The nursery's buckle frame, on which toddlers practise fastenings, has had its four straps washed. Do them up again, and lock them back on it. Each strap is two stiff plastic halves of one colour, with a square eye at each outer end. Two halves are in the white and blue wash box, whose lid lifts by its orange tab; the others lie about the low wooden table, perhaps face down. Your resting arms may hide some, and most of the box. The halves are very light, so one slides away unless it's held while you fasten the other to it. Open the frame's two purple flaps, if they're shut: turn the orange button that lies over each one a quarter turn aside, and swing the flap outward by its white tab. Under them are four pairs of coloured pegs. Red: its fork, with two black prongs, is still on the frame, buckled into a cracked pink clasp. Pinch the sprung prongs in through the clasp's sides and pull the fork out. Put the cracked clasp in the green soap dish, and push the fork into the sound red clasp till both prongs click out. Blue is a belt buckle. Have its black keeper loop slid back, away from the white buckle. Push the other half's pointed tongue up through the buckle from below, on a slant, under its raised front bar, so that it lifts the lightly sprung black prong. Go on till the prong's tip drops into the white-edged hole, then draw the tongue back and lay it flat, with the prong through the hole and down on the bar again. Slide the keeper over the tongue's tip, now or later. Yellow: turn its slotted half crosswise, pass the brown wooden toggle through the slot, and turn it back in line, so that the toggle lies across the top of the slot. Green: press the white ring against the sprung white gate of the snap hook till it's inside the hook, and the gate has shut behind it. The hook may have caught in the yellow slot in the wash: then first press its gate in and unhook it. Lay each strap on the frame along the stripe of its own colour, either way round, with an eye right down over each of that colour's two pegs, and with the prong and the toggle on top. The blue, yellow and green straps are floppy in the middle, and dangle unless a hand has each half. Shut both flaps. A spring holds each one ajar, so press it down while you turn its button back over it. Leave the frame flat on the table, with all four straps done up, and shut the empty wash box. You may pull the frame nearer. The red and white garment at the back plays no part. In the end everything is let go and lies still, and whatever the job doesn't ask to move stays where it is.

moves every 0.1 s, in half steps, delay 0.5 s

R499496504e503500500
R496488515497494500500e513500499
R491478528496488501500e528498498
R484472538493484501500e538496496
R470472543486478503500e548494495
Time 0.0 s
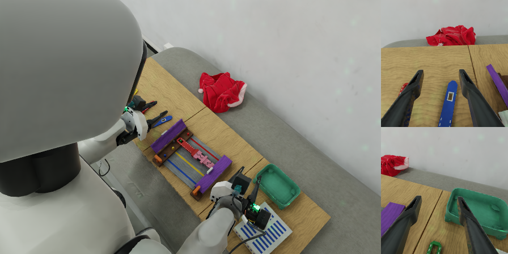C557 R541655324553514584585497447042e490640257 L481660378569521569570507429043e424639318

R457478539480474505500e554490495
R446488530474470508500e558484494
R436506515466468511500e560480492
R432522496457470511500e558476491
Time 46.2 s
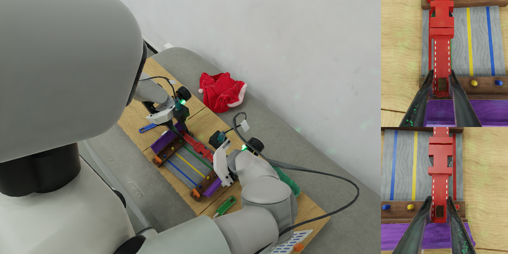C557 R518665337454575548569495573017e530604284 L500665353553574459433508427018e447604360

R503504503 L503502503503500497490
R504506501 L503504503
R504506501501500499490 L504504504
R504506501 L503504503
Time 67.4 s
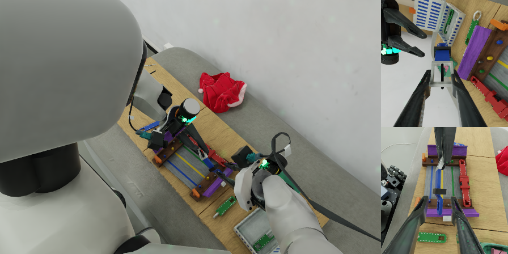C557 R520641320437550560569499573027e539595259 L510644329566542438460590518024e452595360

L501500499570544432490
L500498497572546433490
L501498499568544435490e494504503
L501498499537524464490e493508504
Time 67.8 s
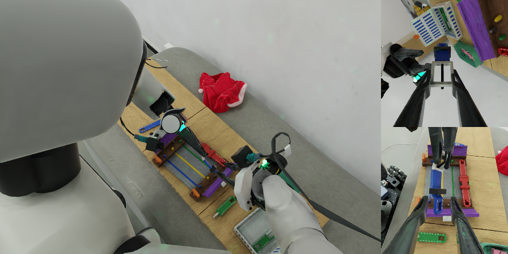C557 R520641320437550560569499573027e539595259 L510644329565542437522569569024e454592359

L503498500506502492490
hold
hold
hold
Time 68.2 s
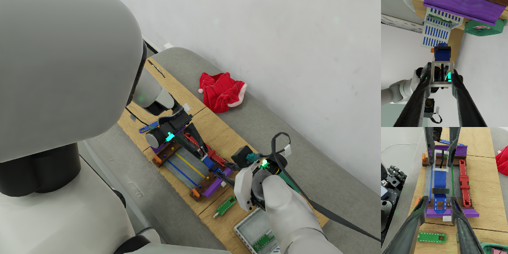C557 R520641320437550560569499573027e539595259 L510644329565542437564513576024e454592360

hold
hold
hold
hold
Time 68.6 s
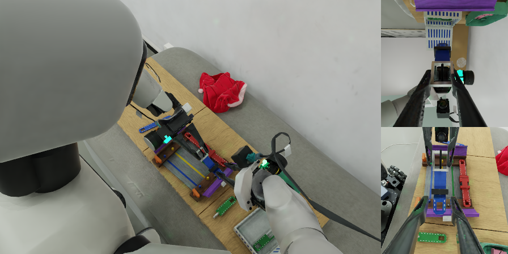C557 R520641320437550560569499573027e539595260 L510643329566542438569500573024e453593360

R497512503
R494522506
R494518503
R494518503
R493526504
R496520501
R499512499e500496514 Le491510503
R501512499e500494517 Le490510504
R503512500
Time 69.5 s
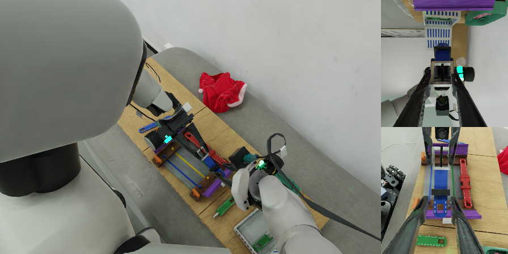C557 R518645322437549560569499573027e539597261 L510643329566541438569500573024e453593360

R500514500
R499510499497500500472
R500504497497500500472
R501502499500500500483
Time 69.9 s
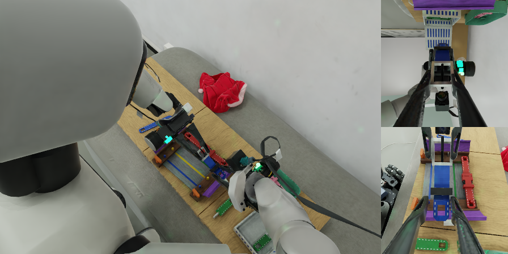C557 R518648322437549560569500573027e538598264 L510643329566541438569500573024e452594360

R501502499500500500483
R501502499500500500483
L499502501501500501514
L499502501501500501509
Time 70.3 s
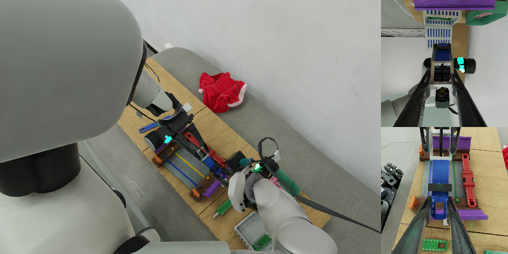C557 R518650322437550560569500573018e538598265 L510643329566541437569500573024e452594360

L499500501500500500506
hold
hold
hold
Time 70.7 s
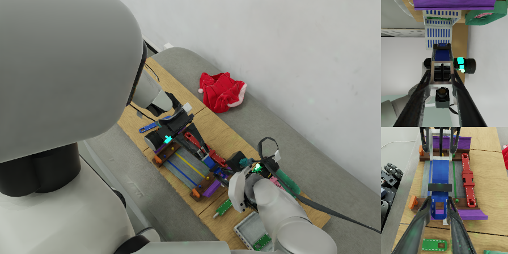C557 R518650322437550560569500573018e538598265 L510643329566542438569500573025e452595361

L491496506
L484490512
L483488517
L487490515
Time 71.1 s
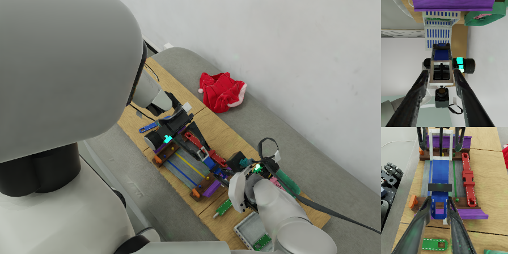C557 R518650322437550560569500573018e538598265 L510643329566542438569500573032e451594361

L493494510
R500476500e504474501 L484462515
R499452501e506460494 L474428522
R501464504 L486452517
R500490500 L497488506
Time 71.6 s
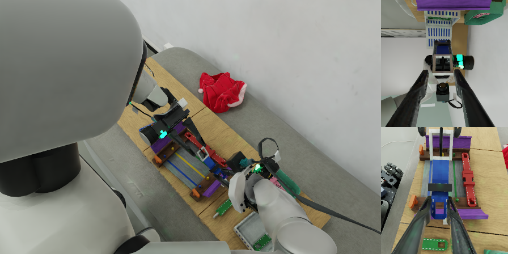C557 R518650322437550560569500573018e538598265 L507642332566542438569500573032e448592362

hold
hold
hold
hold
